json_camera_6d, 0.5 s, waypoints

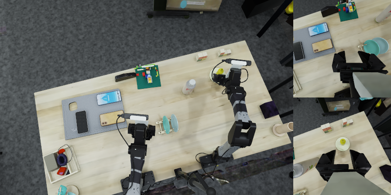R 479 -137 1430, 7 -41 91, 100 9 -4, 68. L -24 159 1332, 6 -37 93, 100 9 -3, 67. Camera 1469, 0 -29 -96
{"right": {"position": [0.479, -0.137, 1.430], "rotation": [0.067, -0.908, -0.414, 0.995, 0.091, -0.038], "gripper": 0.068}, "left": {"position": [-0.024, 0.159, 1.332], "rotation": [0.069, -0.924, -0.376, 0.996, 0.085, -0.027], "gripper": 0.067}}

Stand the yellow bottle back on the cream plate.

{"right": {"position": [0.476, -0.117, 1.417], "rotation": [0.073, -0.915, -0.398, 0.995, 0.094, -0.033], "gripper": 0.068}, "left": {"position": [-0.023, 0.159, 1.331], "rotation": [0.067, -0.924, -0.377, 0.996, 0.083, -0.028], "gripper": 0.068}}
